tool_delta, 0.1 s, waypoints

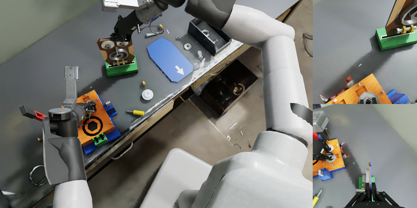R -144 717 480, -70 70 -9, -18 -5 98, 4. L -260 887 298, -1 86 50, 100 1 0, 17. Camera 965, 0 95 32, 100 0 0

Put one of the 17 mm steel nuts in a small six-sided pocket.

R502499499501500500496 L497502503499499499483
